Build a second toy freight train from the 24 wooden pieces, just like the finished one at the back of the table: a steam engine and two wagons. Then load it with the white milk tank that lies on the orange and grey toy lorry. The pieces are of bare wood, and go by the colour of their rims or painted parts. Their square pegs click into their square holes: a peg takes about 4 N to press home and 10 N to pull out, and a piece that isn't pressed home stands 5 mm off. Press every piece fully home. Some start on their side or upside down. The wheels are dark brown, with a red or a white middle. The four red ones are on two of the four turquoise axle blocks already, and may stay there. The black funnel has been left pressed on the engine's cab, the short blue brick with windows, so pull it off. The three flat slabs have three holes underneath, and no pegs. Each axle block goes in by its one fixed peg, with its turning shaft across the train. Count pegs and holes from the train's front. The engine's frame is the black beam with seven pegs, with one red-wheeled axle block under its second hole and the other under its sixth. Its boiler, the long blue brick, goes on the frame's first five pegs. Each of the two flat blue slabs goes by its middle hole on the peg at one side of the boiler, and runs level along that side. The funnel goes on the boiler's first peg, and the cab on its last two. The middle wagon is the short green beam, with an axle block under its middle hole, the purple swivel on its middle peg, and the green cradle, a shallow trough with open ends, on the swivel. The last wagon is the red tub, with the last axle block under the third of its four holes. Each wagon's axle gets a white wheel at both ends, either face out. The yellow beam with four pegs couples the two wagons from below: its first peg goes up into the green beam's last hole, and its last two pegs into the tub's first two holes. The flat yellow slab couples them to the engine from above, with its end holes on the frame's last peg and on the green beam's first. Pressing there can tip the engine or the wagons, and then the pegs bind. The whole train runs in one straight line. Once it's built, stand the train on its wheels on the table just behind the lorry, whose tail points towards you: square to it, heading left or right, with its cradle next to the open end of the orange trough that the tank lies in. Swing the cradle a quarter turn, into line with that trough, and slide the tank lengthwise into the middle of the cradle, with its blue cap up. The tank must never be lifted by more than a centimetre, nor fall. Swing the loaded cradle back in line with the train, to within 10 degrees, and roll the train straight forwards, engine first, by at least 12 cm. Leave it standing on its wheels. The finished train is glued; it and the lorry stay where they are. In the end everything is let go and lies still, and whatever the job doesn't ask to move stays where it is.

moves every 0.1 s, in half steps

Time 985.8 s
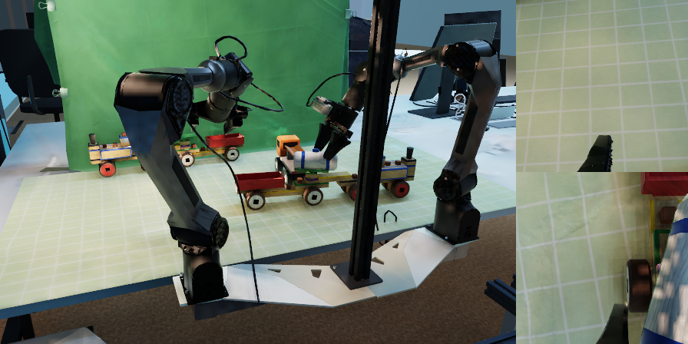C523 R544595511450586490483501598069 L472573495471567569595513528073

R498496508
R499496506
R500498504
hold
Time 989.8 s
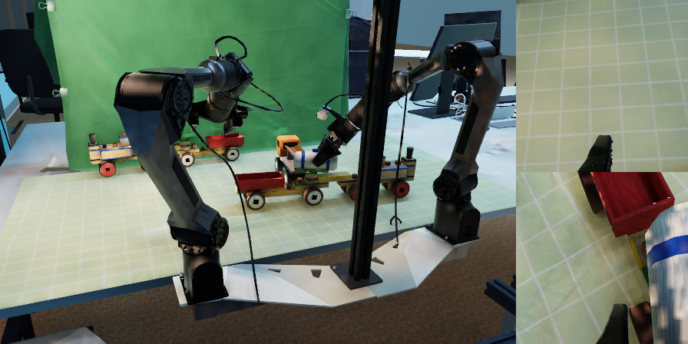C523 R540601512433574498514516598069 L472573495471567569595513528073

R490518501
R495514501
R497510501
R497508501
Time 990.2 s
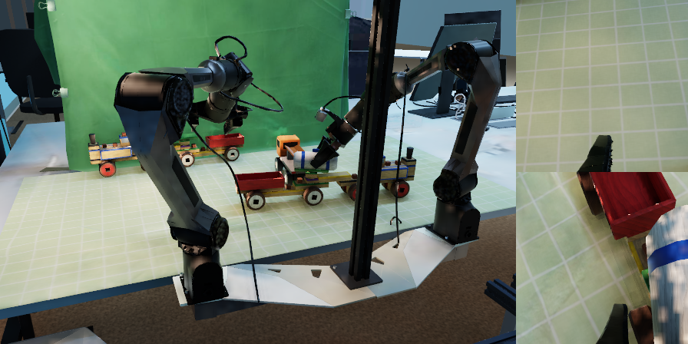C523 R539602512433574498514516598069 L472573495471567569595513528073

R500508500
R499508502
R499508502
R499508502
R499508502
R499508502
R500506500
hold
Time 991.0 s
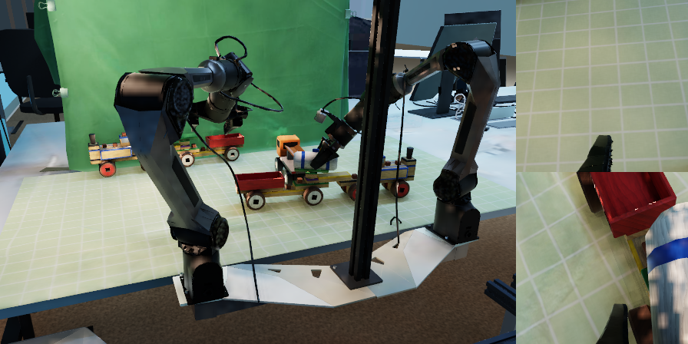C523 R539603512433574498514515598069 L472573495471567569595513528073

hold
hold
R500500500500498500467
R500500500500498500467
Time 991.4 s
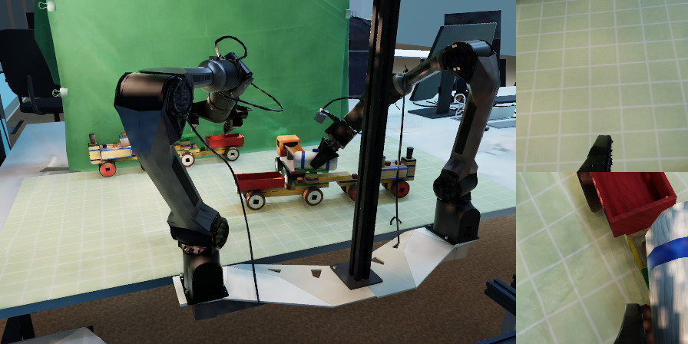C523 R539603512433575498514515598053 L472573495471567569595513528073

R500500500500498500479
R500500500498500499488
R500500500500500500488
R500498500500500500488
R500500500
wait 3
R497498501503490499490
R496496502508482498490
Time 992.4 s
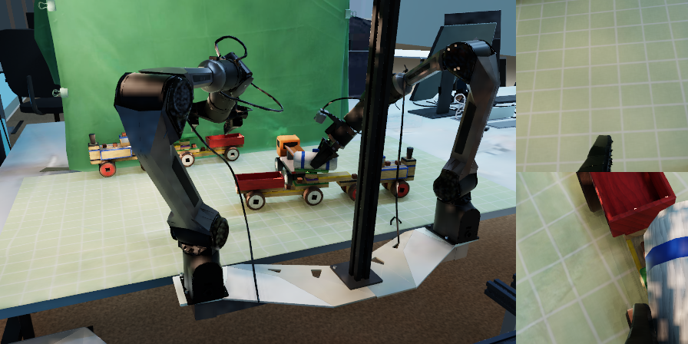C523 R539603512433575497512514598049 L472573495471567569595513528073

R494496503515468497490
R492496502520458498490
R492498502522456499490
R495500501520458498490
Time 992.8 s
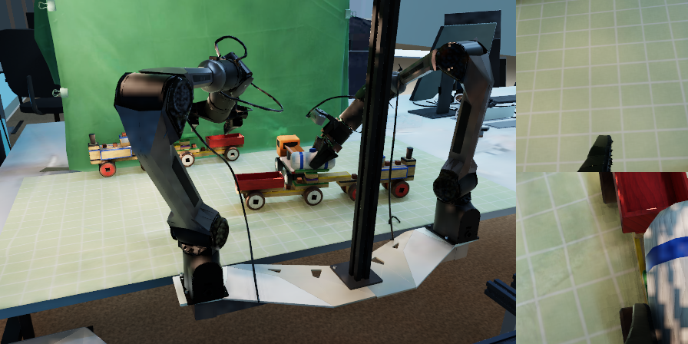C523 R537603513435576491492505600049 L472573495471567569595513528073

R497500501513472498490
R501498503507486500490
R503500502503494499490
hold
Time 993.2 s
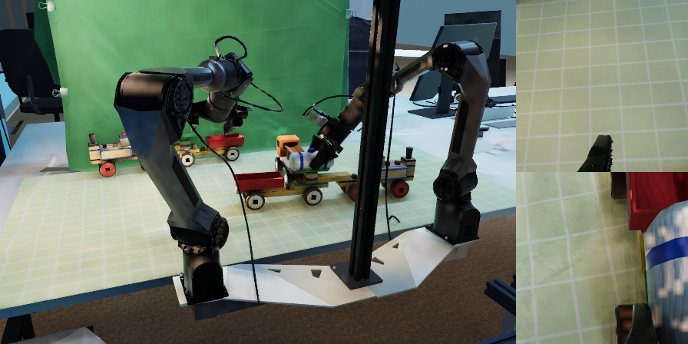C523 R536603513436576489484500599049 L472573495471567569595513528073

hold
hold
hold
hold
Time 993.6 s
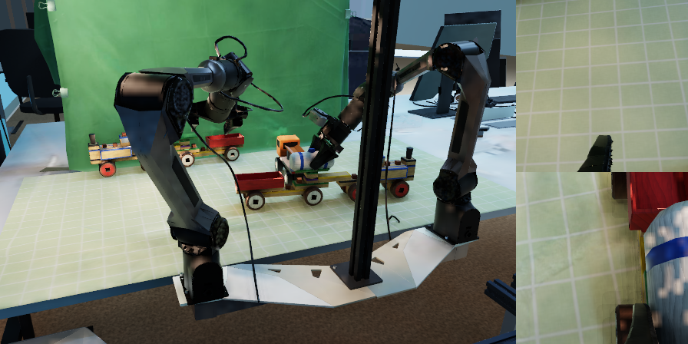C523 R537603513436576489484501599049 L472573495471567569595513528073

hold
hold
hold
hold
hold
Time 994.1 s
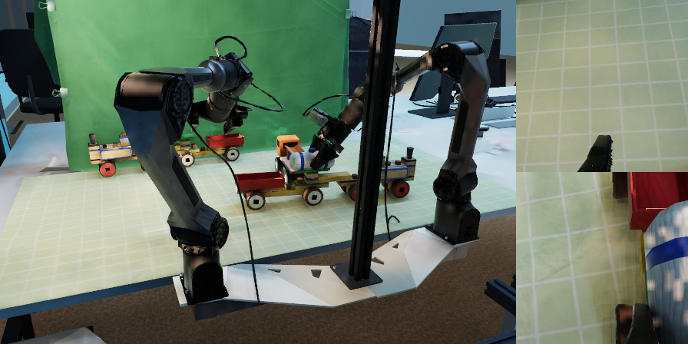C523 R537603513436576489483501599049 L472573495471567569595513528073

R500500500500500500534
R500500500500500500534
R498498499500500500524
R498496499500500500505
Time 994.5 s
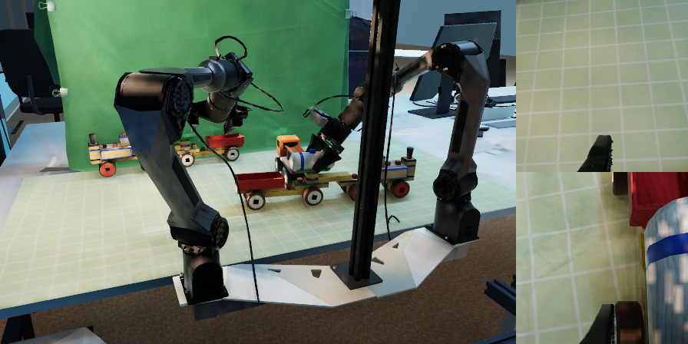C523 R537603513437577489483500598081 L472573495471567569595513528073

R497496501
R496496500
R497496498
R505484499
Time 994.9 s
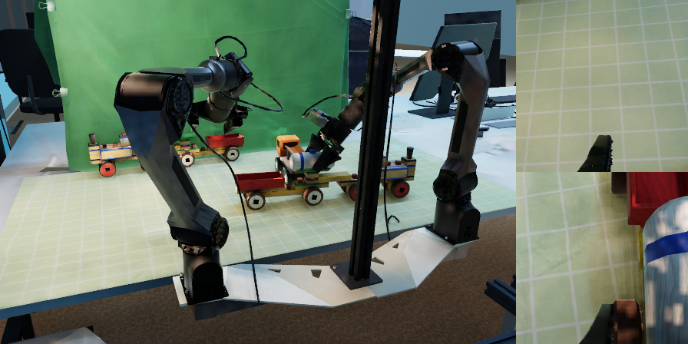C523 R537603513437577489482500598081 L472573495471567569595513528073

R516474500
R524464502
R527456502
R527454502
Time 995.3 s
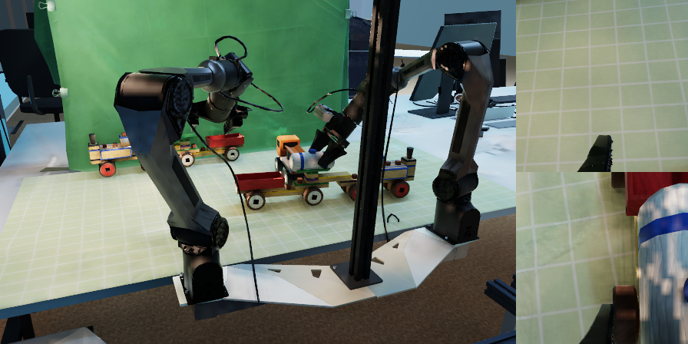C523 R541600514438577488482501598081 L472573495471567569595513528073

R526454499
R517464498
R506476497
R500484496
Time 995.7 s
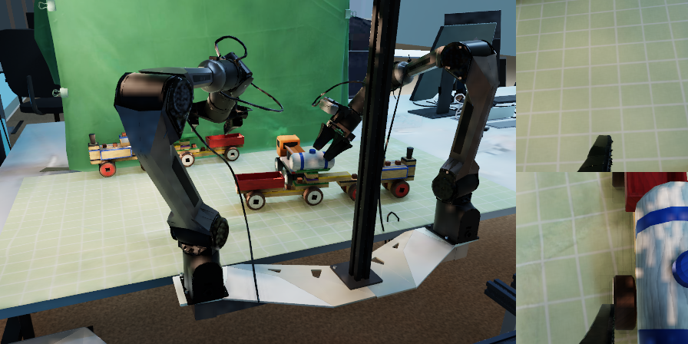C523 R544596515438577488482501598081 L472573495471567569595513528073

R499488497
R499488497
R498488496
R498488496
R498488496
R498488496
R498488496
R498488496
R498490496
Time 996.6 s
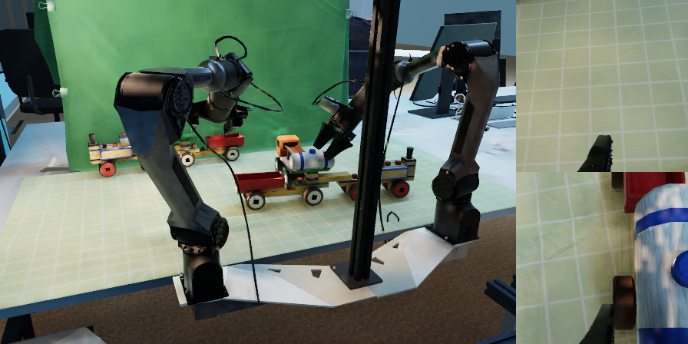C523 R544595515437577489482500598081 L472573495471567569595513528073

R497494498
R498496499
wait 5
R470492492499498495500 L478496487497494498500
R442486485499496490500 L453492473496490495500
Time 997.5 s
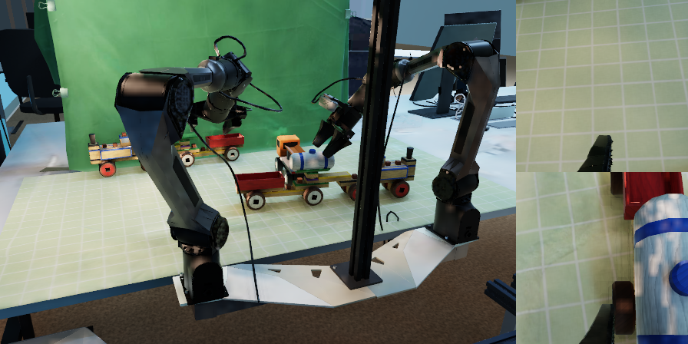C523 R542593514437577488482500598081 L470573495470567567595513529073

R437490482498494487500 L449488468495490493500
R432500486499496486500 L448482458499490490500
R427504490500498484500 L448478451499490490500
R420504490502500485500 L443474446502490489500
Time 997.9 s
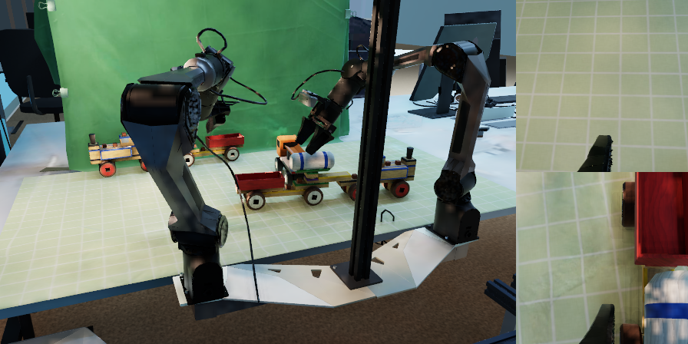C523 R530590511443581486479502598081 L460571488469570564593509536073

R441506494500502488500 L461480459502494492500
R439512497502502489500 L473480463504496493500
R431516499502502492500 L480478467506496494500
R418518498503502490500 L477474464507496495500
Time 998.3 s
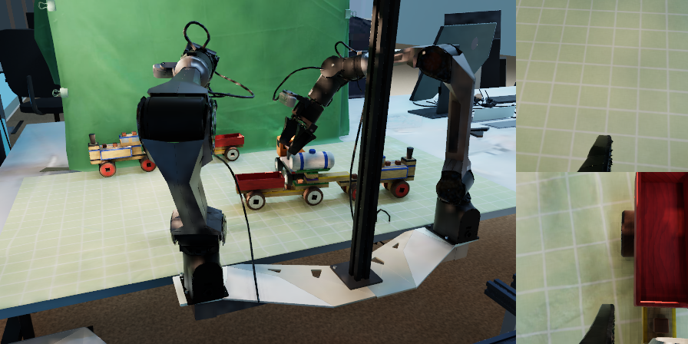C523 R519590509447583486479503598081 L454568482468570564592505540073

R438516499504502493500 L486478473506498497500
R436522502503502495500 L496486484
R431528504505502496500 L501492494
R416532504505504496500 L502494497
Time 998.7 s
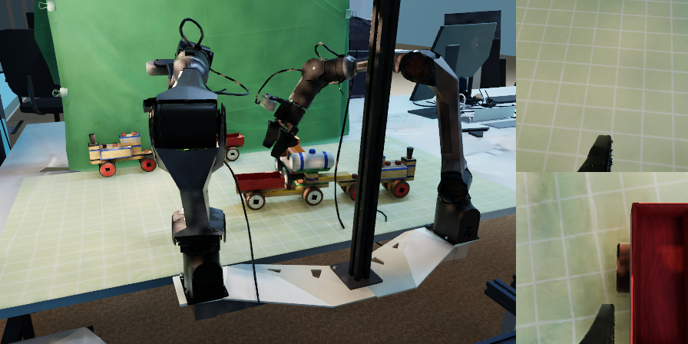C523 R508593509449585487480503598081 L453566480468569565591504540073

R438528503 L502494497
R437528500504504498460 L502494497
R430532496504502500460 L502496497
R417536496504504500460 L502496497
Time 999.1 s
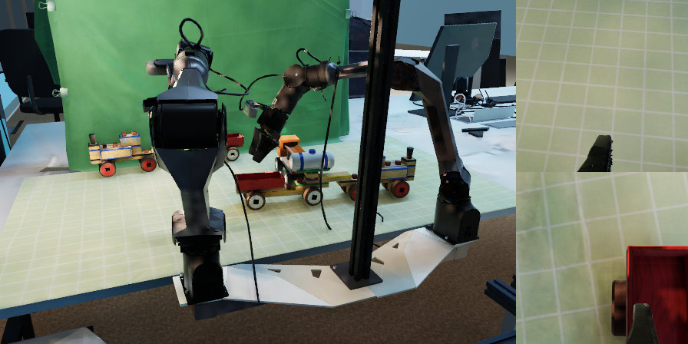C523 R499596508450586488481503598048 L453566480468569565591504540073

R437532493504502500460 L502496497
R439534490504504500465 L502494497
R435536488506504501482 L502496497
R429538486506504501500 L504496498
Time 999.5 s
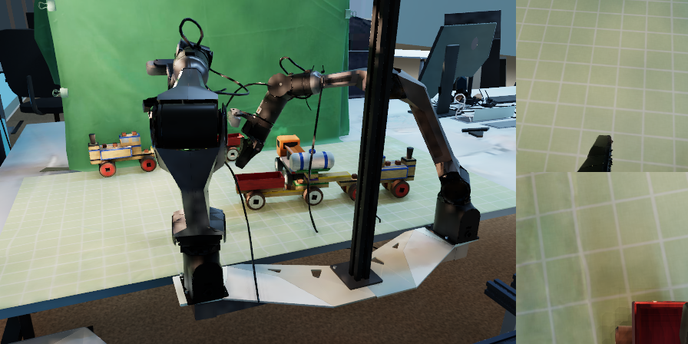C523 R487602505451587489482502598000 L452566480468569565591504540073

R444534488506502501500 L504494498
R460536493 L502494497
R470538499 L502496497
R474538501505502503500 L502496497
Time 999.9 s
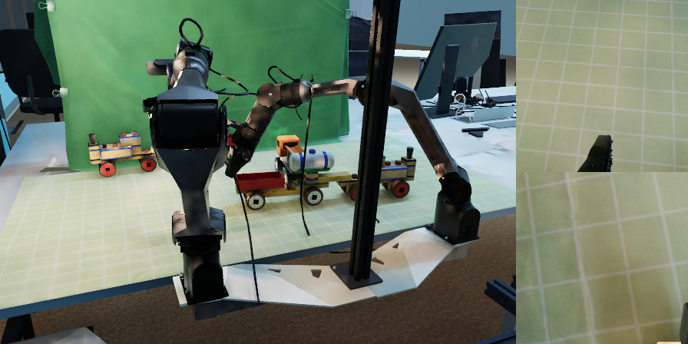C523 R482607503452587490482502598000 L452566480468569565591504540073

R478530501 L504496498
R485526503 L504496498
R488526505 L502496497
R491528504 L502494497
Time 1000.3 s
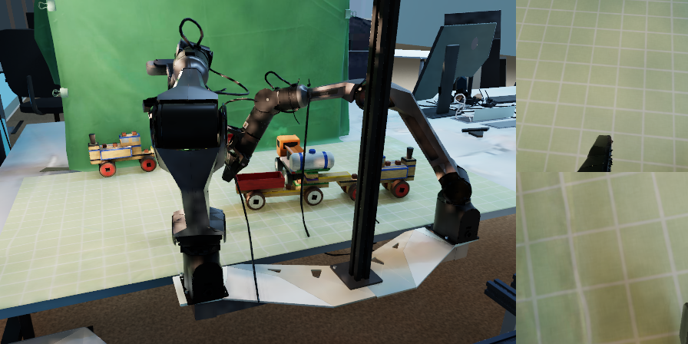C523 R480610502451586491483501599000 L452566480468569565591504540073

R494532503 L502496497
R495534501 L504496498
R496534500 L504496498
R496528500 L504494498
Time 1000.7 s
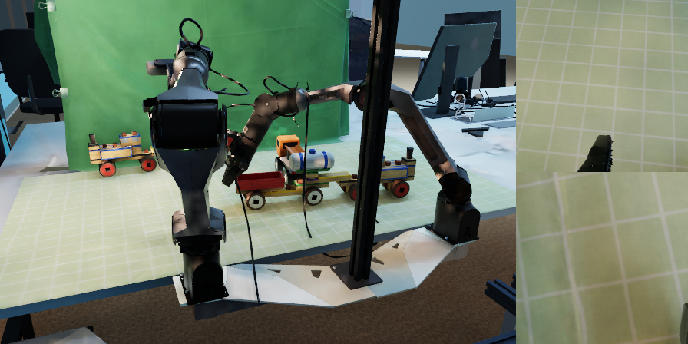C523 R480613503451587491483501599000 L452566480468569565591504540073

R496520500 L502496497
R496516500 L502496497
R496514500 L502496497
R496514500 L502496497
R496514500 L502496497
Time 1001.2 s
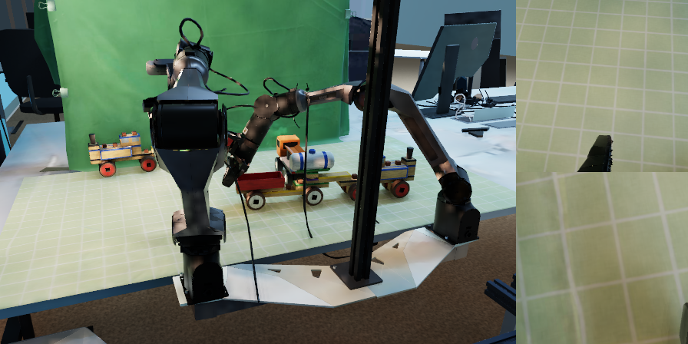C523 R480613503451587491483500599000 L452566480468569565591504540073

R496514500 L502496497
R496514500 L504496498
R496514500 L503496499
R496514500 L501496498
R496514500
R496514500
R496514500
R497514498
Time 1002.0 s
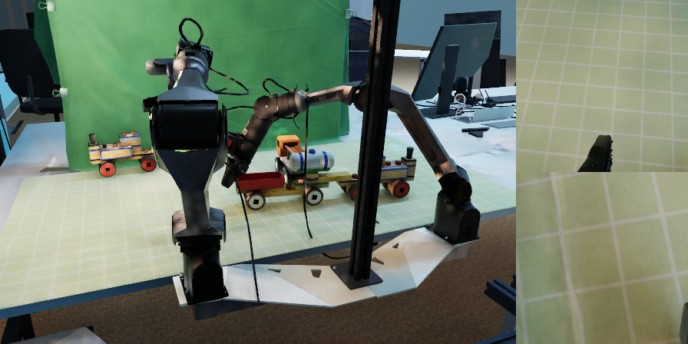C523 R479614503450586492483500599000 L453566480469569565591503540073

R498510499
R501508498
R503506499
R503506499
R503506499
R503506499
R503506499
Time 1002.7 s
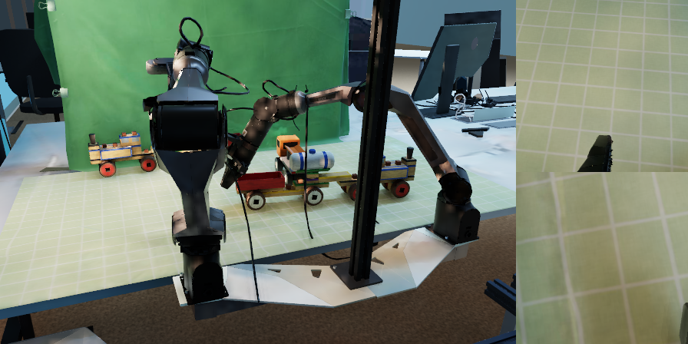C523 R479615503450586492483499599000 L453566480469569566592503540073

R503504499
R503504499
R503504499
R503504499
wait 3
R507502504
R514502508
R519504507
R522502506
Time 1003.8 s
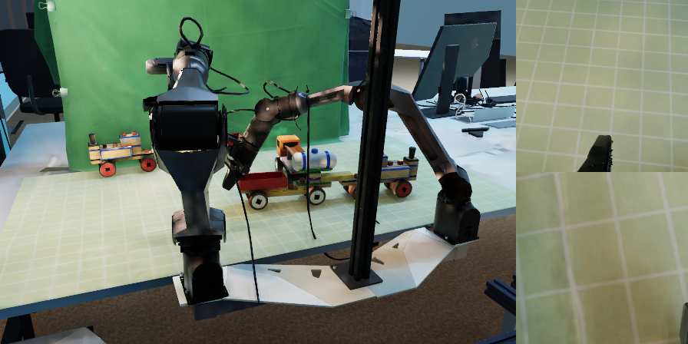C523 R480616502450586491482499598000 L453566479469569566591503540073

R524500507
R524496510
R530492513
R535490516
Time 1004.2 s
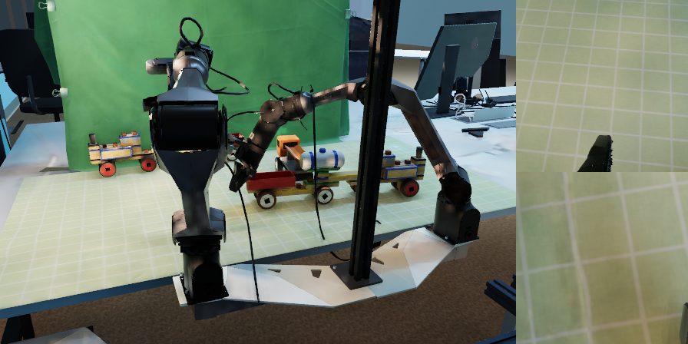C523 R485617503452587491482500598000 L453566479469569566591503540073

R539490516
R541490517
R539488516
R539488516
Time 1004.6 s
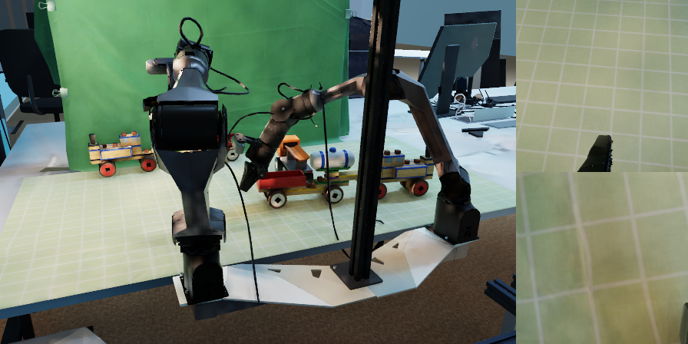C523 R492617504452587490482501598000 L453566479469569566591503540073

R538488518
R538488518
R539488516
R538488518502504504500
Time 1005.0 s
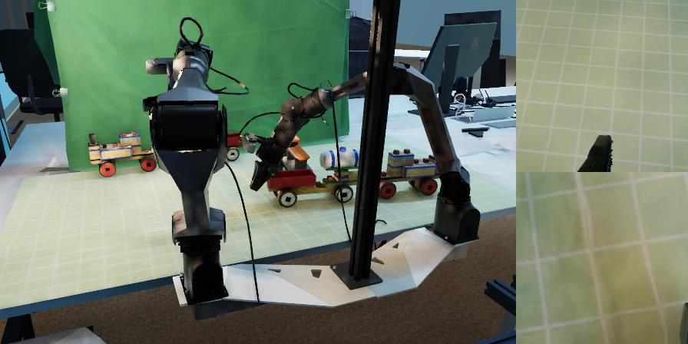C523 R499617505452587490482501598000 L453566479469569566591503540073

R538488518
R538488518
R539488516
R539488516
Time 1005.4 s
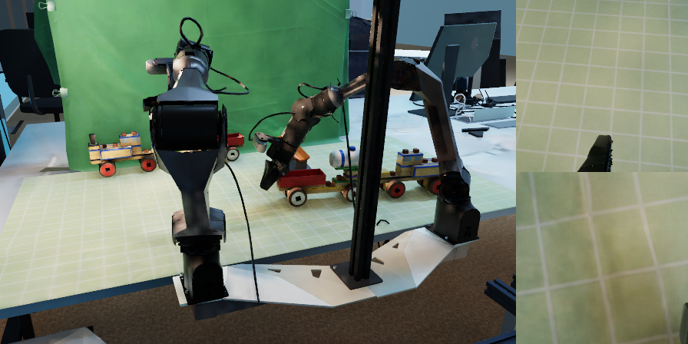C523 R506617506452587491482501598000 L453566479469569566591503540073

R539488516
R539486516501502503500
R537486517
R537488517
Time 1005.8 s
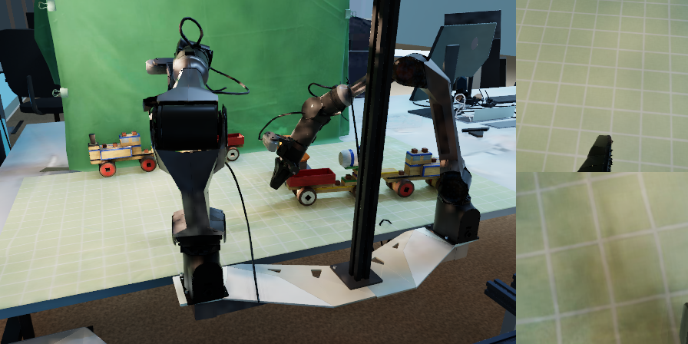C523 R513617508452587491483501598000 L453566479469569566591503540073

R531486514
R525486512
R522486510
R519486511
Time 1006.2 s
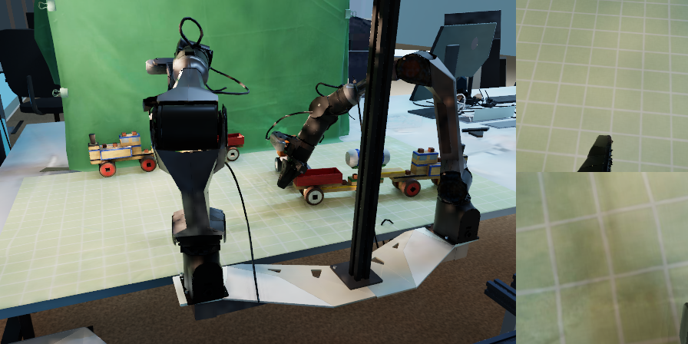C523 R517617508452587491483501598000 L453566479469569566591503540073

R511486509
R505486507
R491484504
R479484500502500504500
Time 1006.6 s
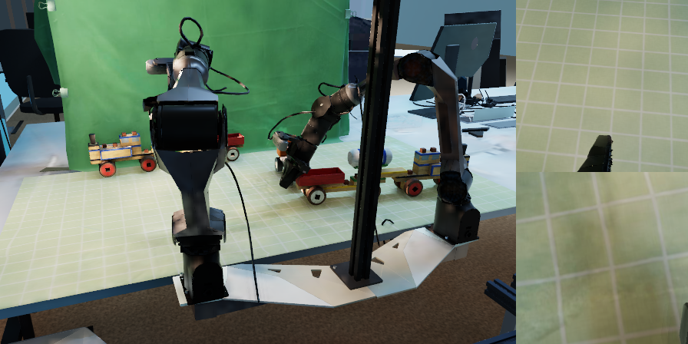C523 R518617509452587491483501598000 L453566479469569566591503540073

R475472499
R474460501
R480448502
R487442502
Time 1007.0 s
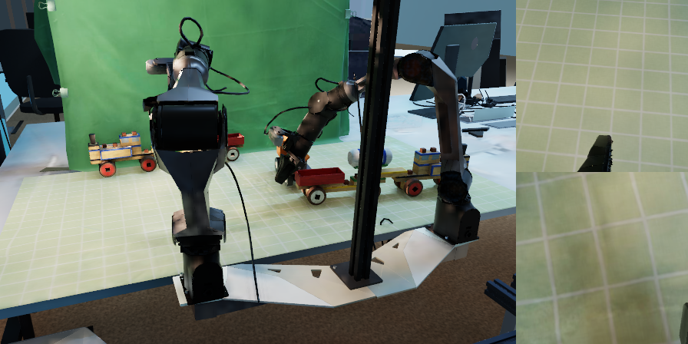C523 R515613509451587492483500599000 L453566479469569566591503540073

R493452500
R496462500
R495474501
R495478501
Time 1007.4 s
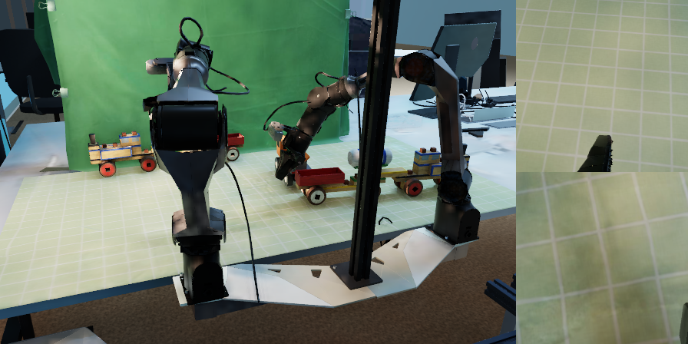C523 R515611508452587491483501599000 L453566479469569566591503540073

R494478503
R494478503
R494478503
R495478504
R495478504
R496482502
R496484502
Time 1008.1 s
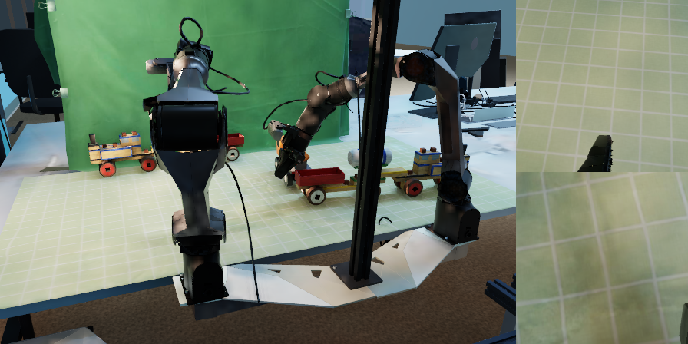C523 R515610509451587491483500599000 L453566479469569566591503540073

R496486502
R497486501
R497486501
R496486502
R497486501
R497486501
R496486502
R496486502
R497486501
R489452482503492506540
R481416461505484512540
R479384441506478517540
R481372429505476519540
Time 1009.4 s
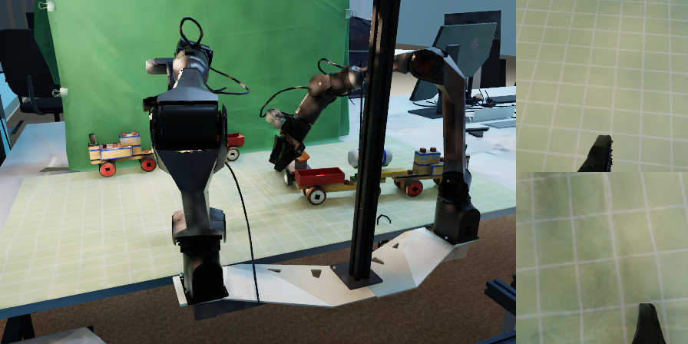C523 R512598502447584488474497597052 L453566479469569566591503540073

R490378429505476519540
R496384431506476517540
R500422456505484512524
R501454478501492505510
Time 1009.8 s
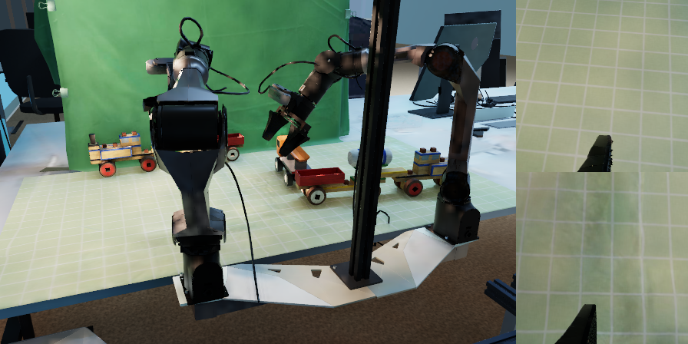C523 R511583493442580484464493593099 L453566479469569566591503540073

R501480494
R500490500
R499490502
R499490502
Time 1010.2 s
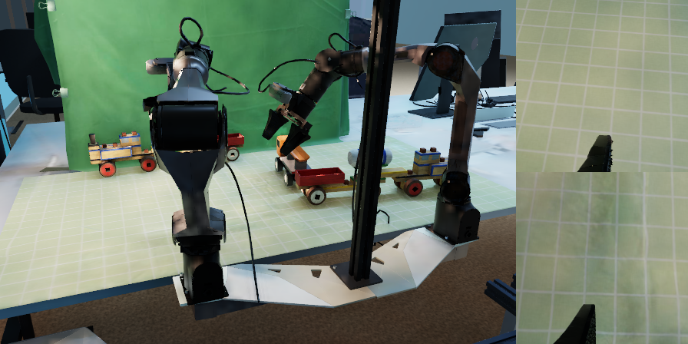C523 R511583492442580483463493593099 L453566479469569566591503540073

R499490502
R498490503
R500490504
R500490504
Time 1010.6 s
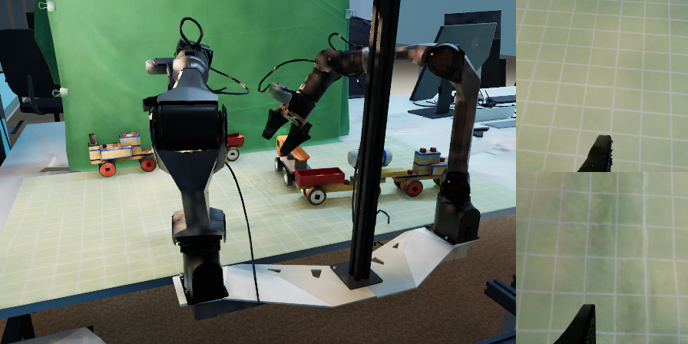C523 R511583492442580483463493593099 L453566479469569566591503540073

R499490502
R499490502
R499490502
R500490504
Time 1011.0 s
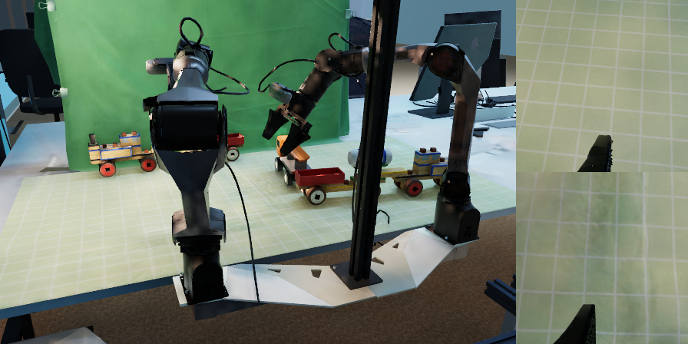C523 R511583492442580483463493593099 L453566479469569566591503540073

R500490504
R499490502
R499492502
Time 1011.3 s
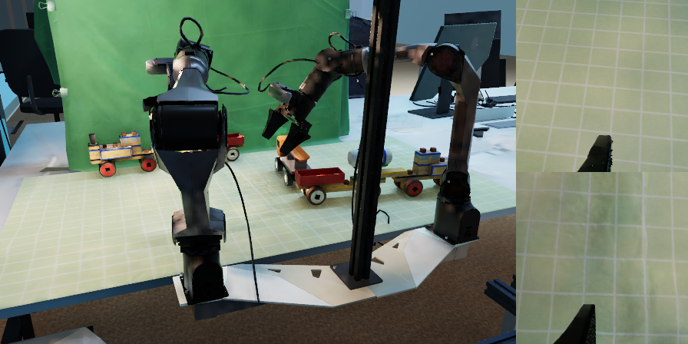C523 R511582492442580483463493593099 L453566479469569566591503540073

R499492502
R501492503
R499492502
R499492502
R499492502
R501494503
R502494501
R500494500
R500494500
R500494500
R500494500
R500494500
R501494503
R501494503
R500494500
R500494500
R500494500
R500496500
R500496500
R500496500
R499496502
done
